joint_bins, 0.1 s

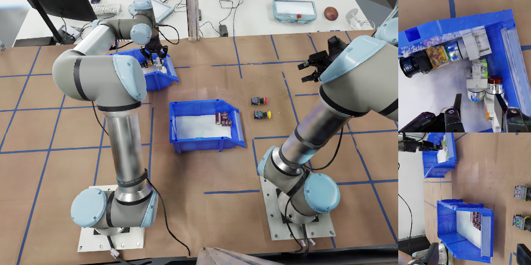R joints 45 -77 97 -59 -52 -63, 471 -419 257, 0 87 -50, 0 -50 -87, 87. L joints -93 -131 -69 -70 90 -1, 740 203 107, 0 0 -100, -3 -100 0, 39. Camera -127 18 952, 46 -1 -89, -6 -100 -2

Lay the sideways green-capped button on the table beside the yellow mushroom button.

128 128 128 128 128 128 255 128 127 129 128 128 128 116
